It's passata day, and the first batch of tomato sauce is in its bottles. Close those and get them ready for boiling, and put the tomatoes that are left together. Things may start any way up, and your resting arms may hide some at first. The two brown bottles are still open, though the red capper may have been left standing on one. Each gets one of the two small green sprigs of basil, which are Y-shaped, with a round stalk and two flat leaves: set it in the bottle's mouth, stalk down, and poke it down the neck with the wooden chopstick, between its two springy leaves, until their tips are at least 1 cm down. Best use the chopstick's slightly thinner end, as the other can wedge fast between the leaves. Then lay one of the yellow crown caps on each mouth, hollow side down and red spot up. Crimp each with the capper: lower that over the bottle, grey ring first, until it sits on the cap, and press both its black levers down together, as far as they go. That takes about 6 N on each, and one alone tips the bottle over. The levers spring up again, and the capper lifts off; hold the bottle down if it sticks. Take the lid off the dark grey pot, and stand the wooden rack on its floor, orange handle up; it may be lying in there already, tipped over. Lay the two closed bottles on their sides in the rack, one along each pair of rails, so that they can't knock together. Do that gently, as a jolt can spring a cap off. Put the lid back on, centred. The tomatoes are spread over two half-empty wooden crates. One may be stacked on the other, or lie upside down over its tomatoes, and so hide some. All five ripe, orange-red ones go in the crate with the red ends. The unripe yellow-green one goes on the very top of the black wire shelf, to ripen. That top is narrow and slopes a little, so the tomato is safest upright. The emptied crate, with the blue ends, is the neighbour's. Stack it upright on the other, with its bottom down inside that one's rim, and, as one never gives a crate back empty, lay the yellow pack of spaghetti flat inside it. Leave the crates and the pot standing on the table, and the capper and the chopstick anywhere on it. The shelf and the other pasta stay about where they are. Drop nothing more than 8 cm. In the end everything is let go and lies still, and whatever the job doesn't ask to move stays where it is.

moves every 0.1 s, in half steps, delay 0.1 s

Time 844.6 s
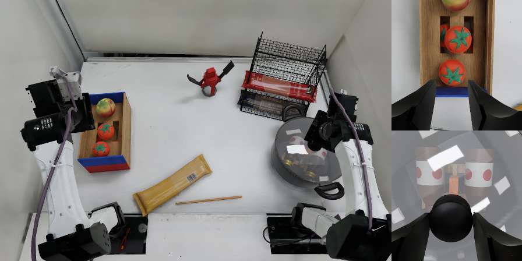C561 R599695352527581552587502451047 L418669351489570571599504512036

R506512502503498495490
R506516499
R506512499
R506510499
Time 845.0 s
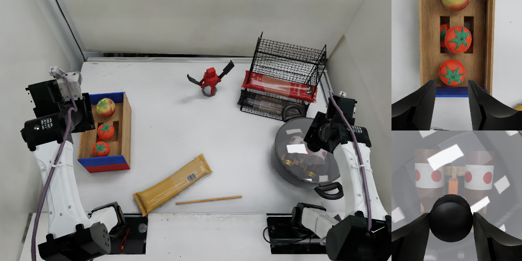C561 R600697352528580554587502451047 L418669351489570571599504512036

R504510498
R504510498
R506510499
R506510499
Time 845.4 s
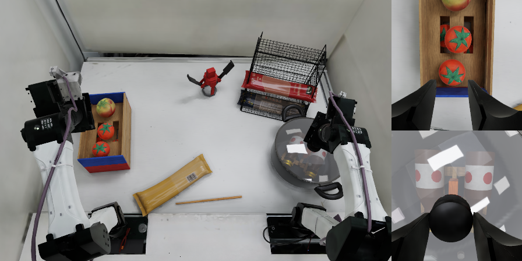C561 R600697352528579554587503451047 L418669351489570571599504512036

R504510498
R504510498
R506510499
R506510499
R504510498
R504510498
R506510499
R506510499
R504510498
R504510498
R504510498
R506510499
R506510499
R504510498
R504508498
R504508498
R504508498
R504508498
R504508498
R504508498
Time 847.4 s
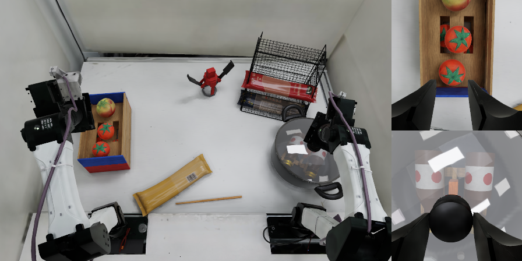C561 R600697352528579555588502452047 L418669351489570571599504512036

R502508497
R502506497
R501506496
R501506496
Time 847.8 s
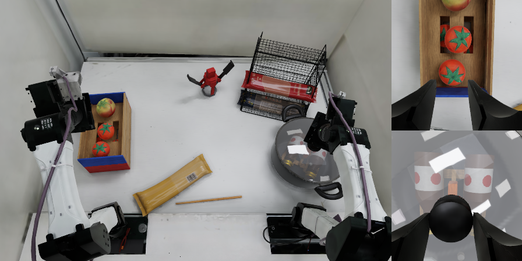C561 R600697352528578555588502452047 L418669351489570571599504512036

R499506494
R499506494497500500540
R499506494497500500540
R499506494497500500539
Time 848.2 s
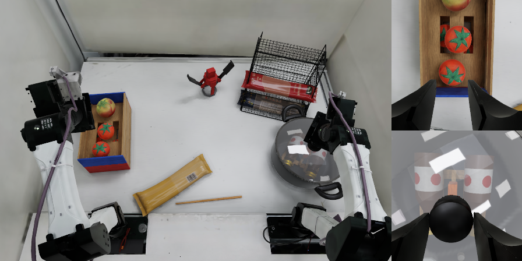C561 R601696353529578556588502452065 L418669351489570571599504512036

R498512486493500503505
R495516482490500503500
R495518482489500502500
R493518483489500502500
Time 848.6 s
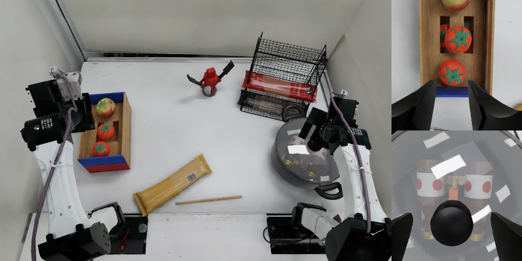C561 R601696354529576558588503452087 L418669351489570571599504512036

R490504479490500503500
R487492476490498503500
R481462467489498505500
R477436460488498504500
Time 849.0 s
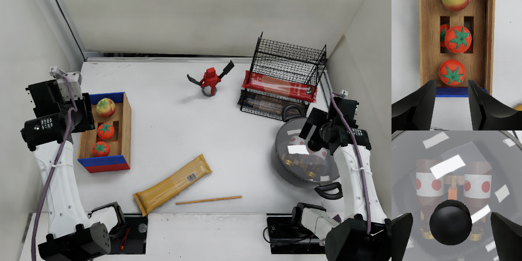C561 R601695353530576558588502452087 L418669351489570571599504512036

R475412456489498505500
R472412449488500504500
R471438443484500506500
R473460444481500506500
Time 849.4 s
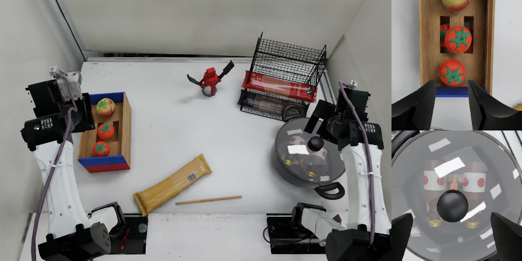C561 R600680352530574561588503453087 L418669351489570571599504512036

R479488453480502508500
R483502461481502506500
R485510470484502506500
R486510475487502505500
